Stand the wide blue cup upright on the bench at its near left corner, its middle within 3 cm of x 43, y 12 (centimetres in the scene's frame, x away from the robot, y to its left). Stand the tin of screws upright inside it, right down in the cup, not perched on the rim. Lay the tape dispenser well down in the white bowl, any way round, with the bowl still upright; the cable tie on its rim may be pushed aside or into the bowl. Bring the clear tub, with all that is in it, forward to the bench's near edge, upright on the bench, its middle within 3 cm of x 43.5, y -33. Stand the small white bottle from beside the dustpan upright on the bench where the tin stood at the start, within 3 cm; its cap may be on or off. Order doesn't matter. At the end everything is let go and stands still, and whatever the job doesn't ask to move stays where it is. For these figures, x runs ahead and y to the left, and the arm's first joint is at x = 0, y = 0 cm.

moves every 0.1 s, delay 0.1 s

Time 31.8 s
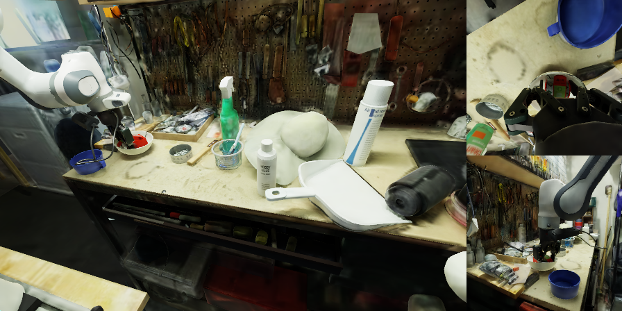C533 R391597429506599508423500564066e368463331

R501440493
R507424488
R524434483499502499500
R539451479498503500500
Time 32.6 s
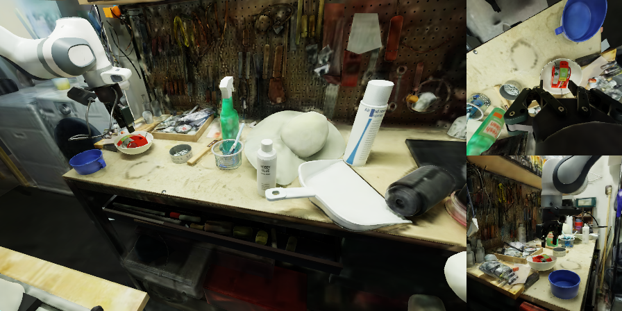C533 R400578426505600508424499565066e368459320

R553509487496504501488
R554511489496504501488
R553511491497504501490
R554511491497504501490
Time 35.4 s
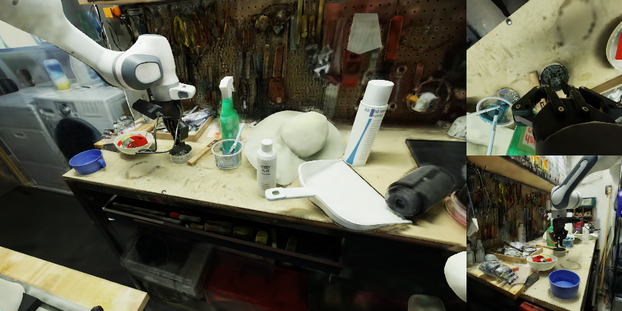C533 R446591418500600500432500573032e383468335

R498499499
R498499499
R499499498
R499499498
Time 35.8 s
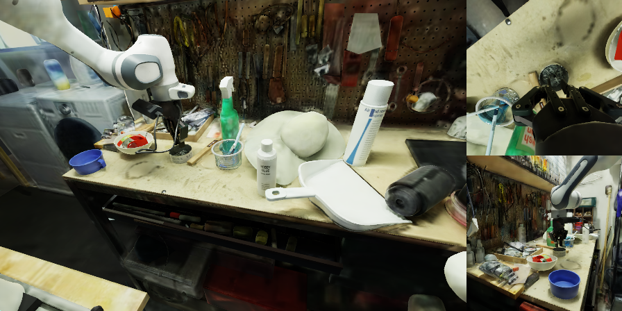C533 R446591418500600499431500573032e383468335

R500499497
R500499497
R499500498
R499500498
hold
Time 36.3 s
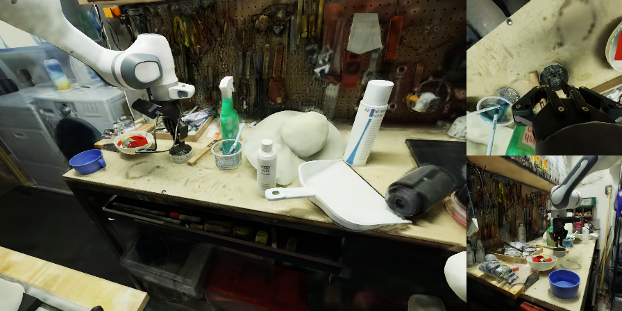C533 R446591418500600499431501572032e383468335

hold
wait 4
R500510501
R499520500
R500528501
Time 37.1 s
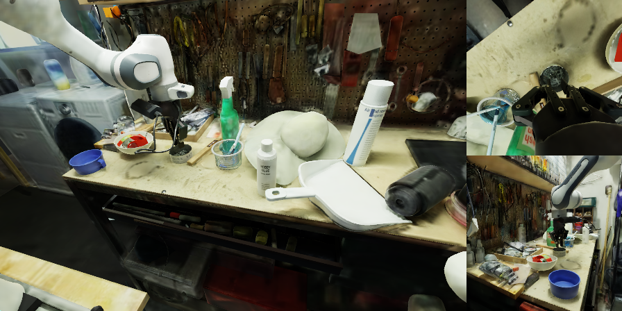C533 R445591417500600499431501572032e383468335

R502535503
R503529506
R504521508
R504513509
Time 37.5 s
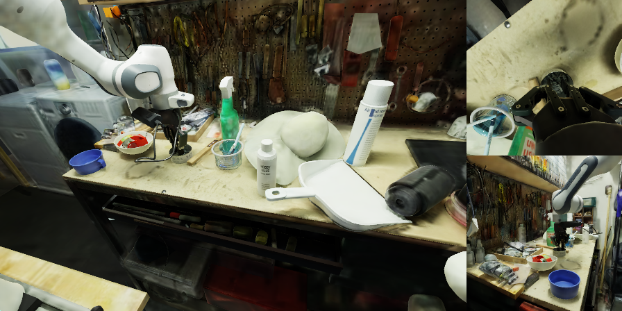C533 R444598415499600497431502572032e384469336

R504508509
R504506510503500500540
R504506509503500500540
R503506508502500500540
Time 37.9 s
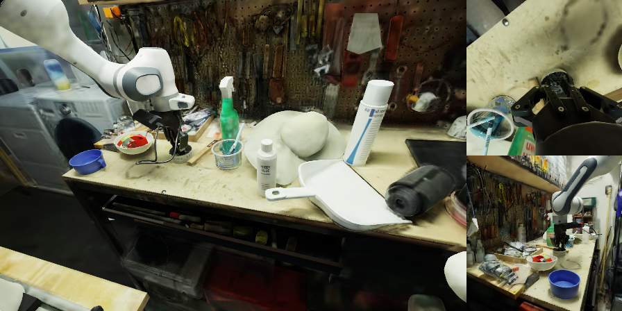C533 R445599416500600498431502572039e384470337

R502506506502500500540
R501504505501500501536
R501504505501500501536
R501504504501500501536
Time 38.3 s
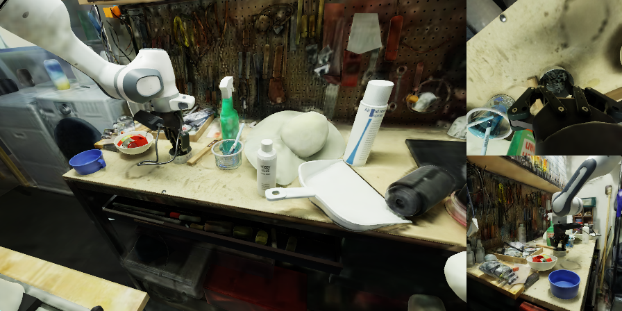C533 R445599416501600499431501572051e384470337

R500504503501500501536
R500504502500500501536
R500504502500499501536
R500504501500499501536
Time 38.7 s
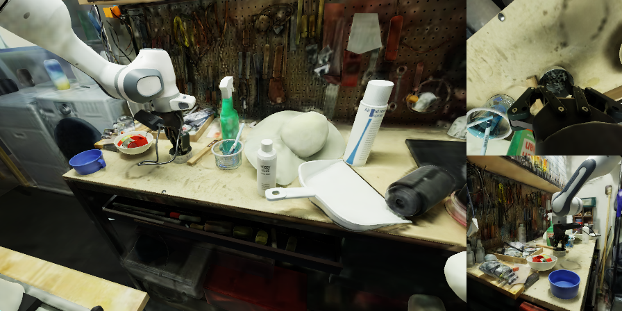C533 R445600417500600500431501573051e385470338

R500489501500499501536
R500475501500499501536
R500464500500499501536
R499455498499499501536
R497460494499499501536
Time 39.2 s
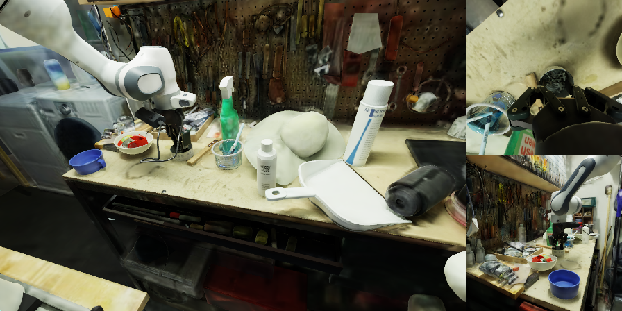C533 R446597419501600501431500573051e385470338

R496468491499500501536
R495477489498500501536
R495483488498500501536
R495485488497500501536
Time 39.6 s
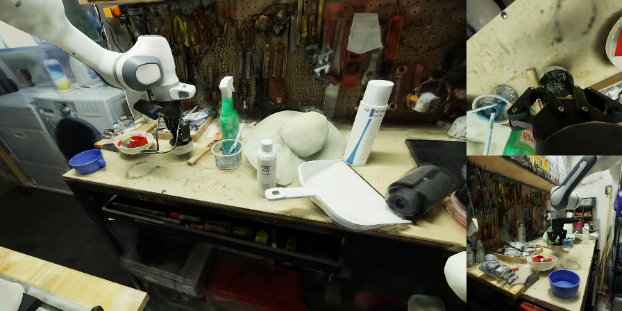C533 R446592420501600502431499573051e384469336

R495485488498500501536
R496486489498499501536
R498489491499499500536
R499494493499499500536
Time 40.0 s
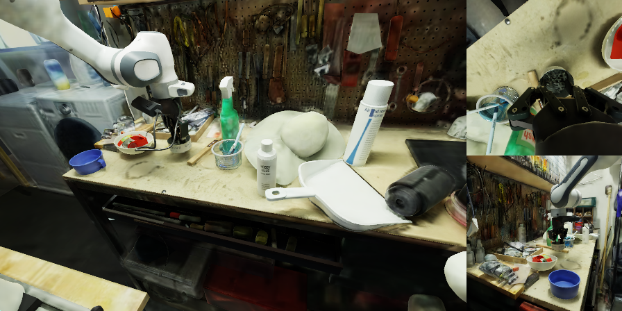C533 R445589419499600500431499573051e383468334

R500499495499499499536
R501503497499499499536
R502504498499499499536
R502503500500500499536
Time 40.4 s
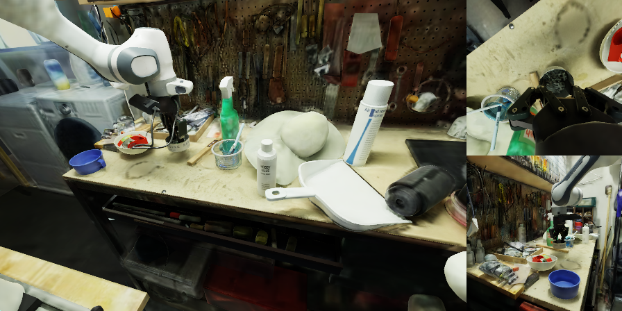C533 R445587417499600500431500572051e382467333

R502501502500500499536
R502501503501500499536
R502501503501500499536
R502501504501500500536
R502501504501500500536
R501501504501500500536
R501501504501500500536
R501501503501500500536
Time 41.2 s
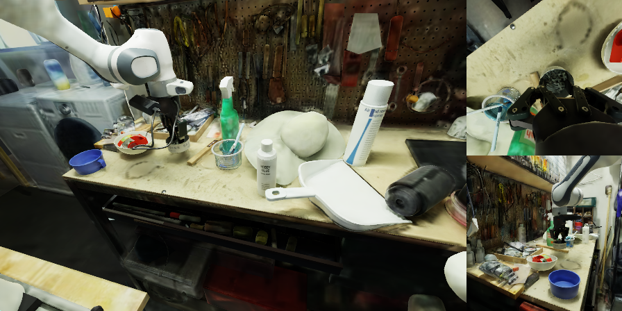C533 R445588417500600499431500572051e382467333

R500501503500500500536
R500501502500500500536
R500501502500500500536
R500501502500500500536
R500501501500500500536
R500501501500500500536
R501501501500500500536
R501500501500501500536
R501500501500501500536
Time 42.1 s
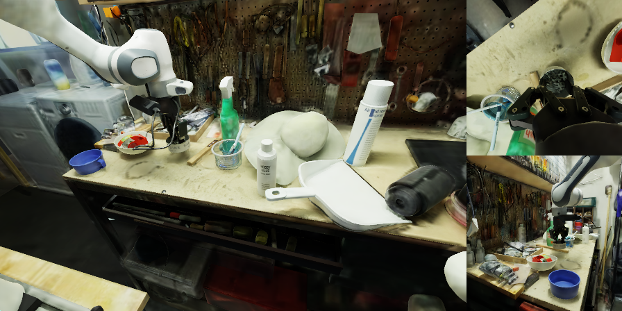C533 R445588417500600500431500572051e382467333

R496490500500500500536
R492480500500500500536
R478474498500500500536
R465470493499501501536
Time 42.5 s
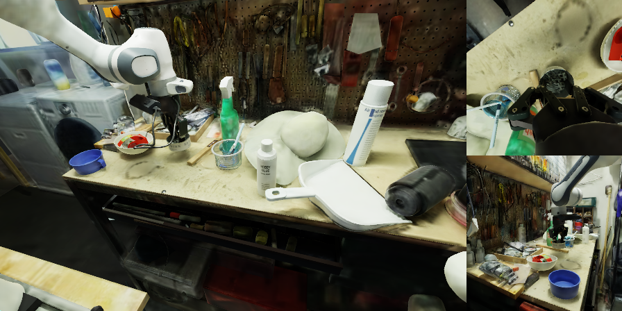C533 R445587419501600501430500572051e382467333

R456469488499502501536
R448475483498502501536
R444481480498502501536
R443486478497501501536
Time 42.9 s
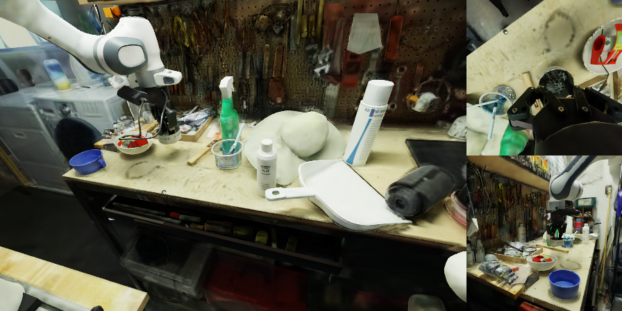C533 R435580421500600502430499572051e377464328

R443490477497501500536
R444492477497501500536
R446492477498502499536
R447492477498502499536
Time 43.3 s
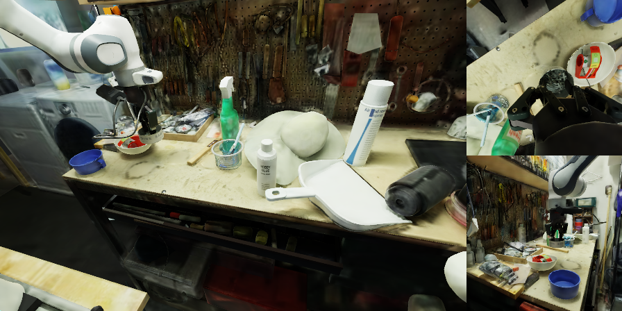C533 R420579419499600501430498571051e372461323

R448492478498502498536
R449492479499502498536
R449493480499501498536
R450493480499501498536
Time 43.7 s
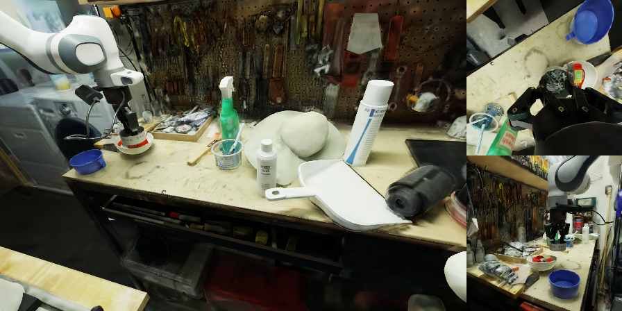C533 R405578417498600500430499572051e368459318

R452494481500501498536
R452494481500502498536
R452494482500502497536
R453495483500502497536
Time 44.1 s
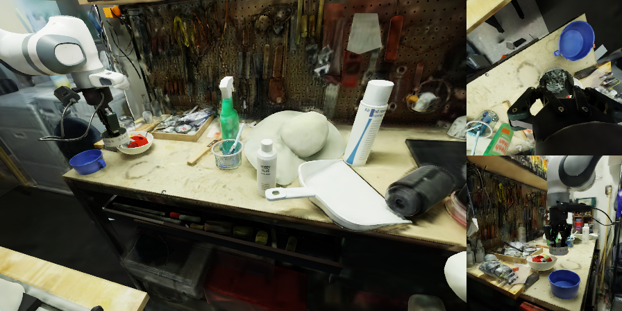C533 R390577415498600499430499571051e365457313

R452497483500502498536
R454500483501502498536
R458502484501502498536
R469502486501502498536
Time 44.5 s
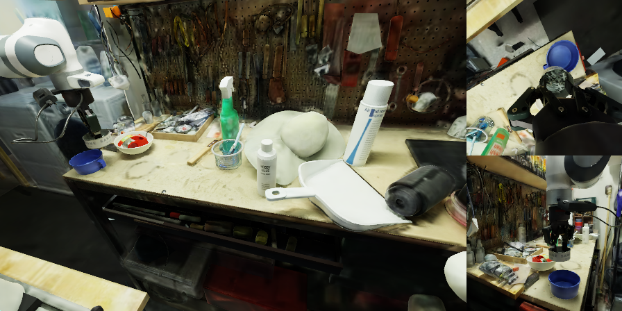C533 R376577413499600499430500571051e362457310

R476506487501502499536
R483509488501503499536
R486511489501503499536
R487512490501503499536
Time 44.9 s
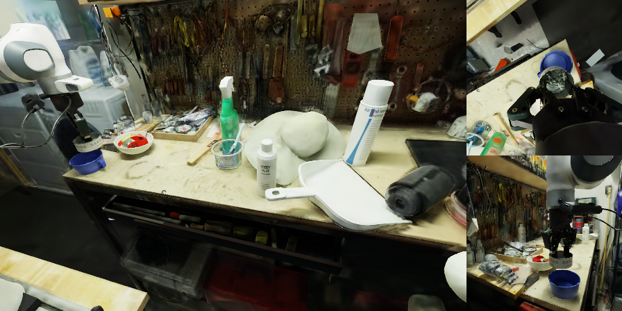C533 R368579412499600499430500571051e361456309

R488511491500502499536
R490510492500502499536
R491509494500502499536
R492509495500502499536
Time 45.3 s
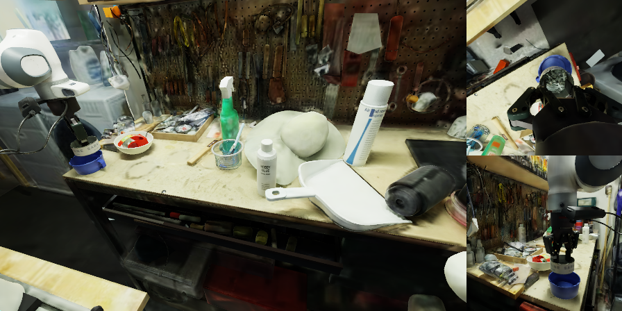C533 R365582411499600500430500571051e360456309

R492510495500502499536
R493509495500502499536
R495507494500502499536
R496504494500502499536
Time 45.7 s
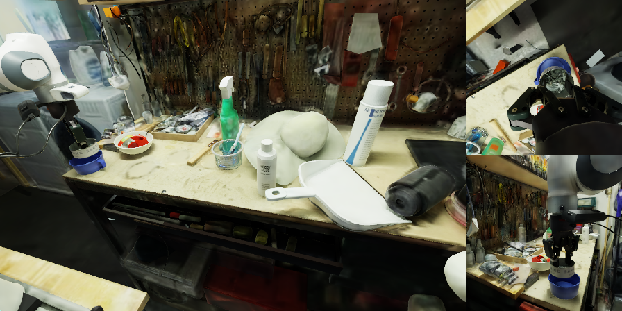C533 R364584411499600500430500571051e360457310

R497502495500502499536
R498502495500502499536
R498502495500502499536
R498502495500502499536
R498501495500501499536
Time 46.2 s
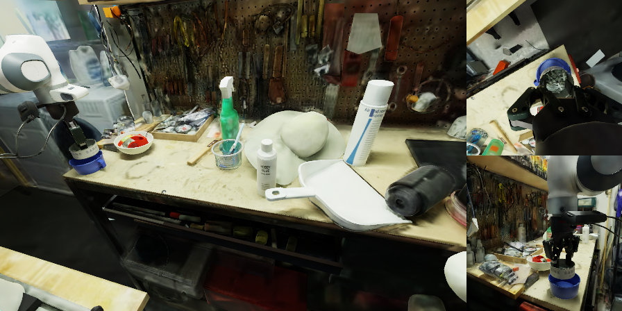C533 R363585410499600499430500572051e360457311

R500500496501501499536
R502499497501501499536
R503498498501500499536
R504497498500500499536
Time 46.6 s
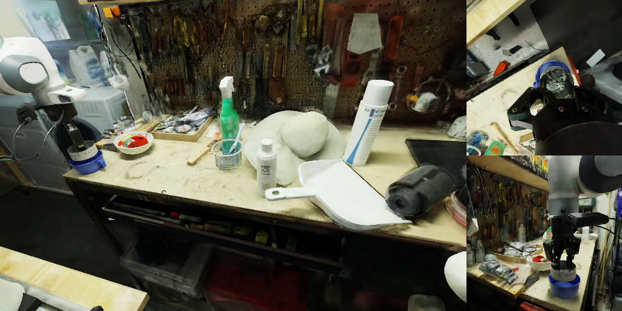C533 R362586410499600500431500573051e360457311

R504496499500500499536
R503497499500500500536
R501498499500500500536
R500500498499499500536
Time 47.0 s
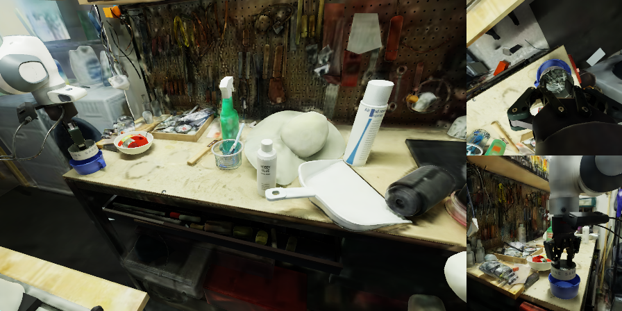C533 R363585410500600500432500573051e360457310

R499500499499499500536
R499500499499499500536
R500500499499499500536
R500512499499500500536
R500521499499500500536
R500522500500500500536
R500526504500500500536
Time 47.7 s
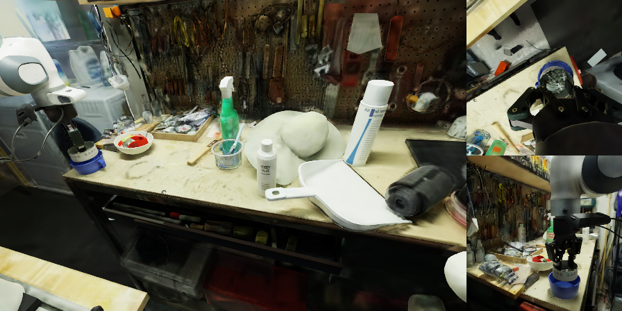C533 R363587408500600499431501572051e360457310

R500526506501500501536
R500526507501501501536
R500521507501501501536
R500519507501501500536
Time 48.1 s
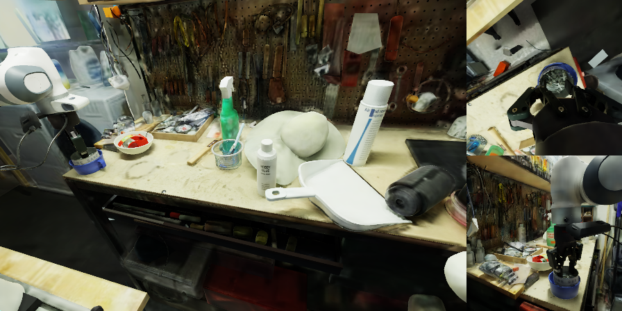C533 R363592408500600499431501572051e360457314

R500517507501501500536
R500516507501501500536
R500517506501501500536
R500517506501501500536
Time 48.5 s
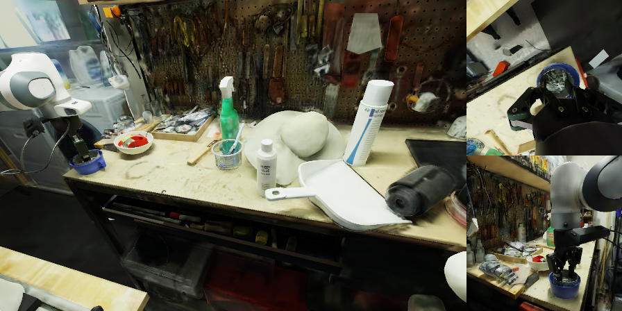C533 R363596408500600499430501572051e361458316

R500516506501501500536
R500513506501501500536
R500510506501501500536
R500508506501501500536
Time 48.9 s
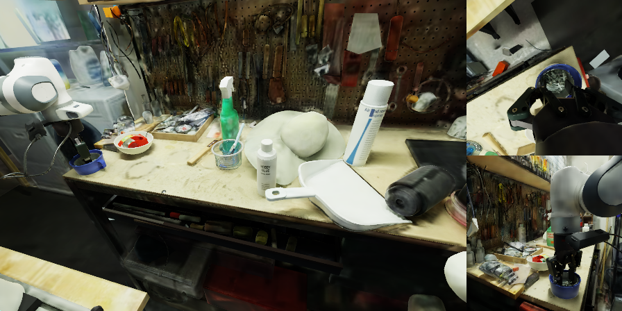C533 R363598408501600499430501572051e361458319

R500507506501501501536
R500506506501502501486
R500506505501501501486
R500505504501501500486
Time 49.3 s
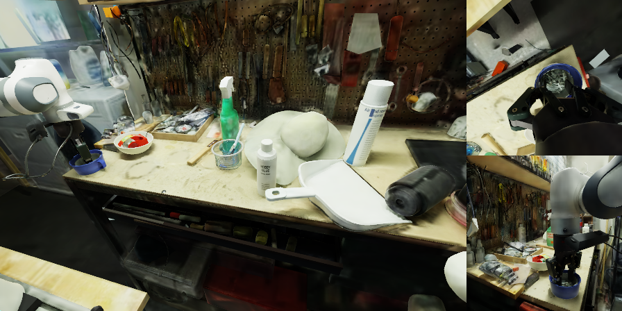C533 R363599408500600499430501572051e361459319

R500504503
R500504502
R500504502
R500503501500500500490
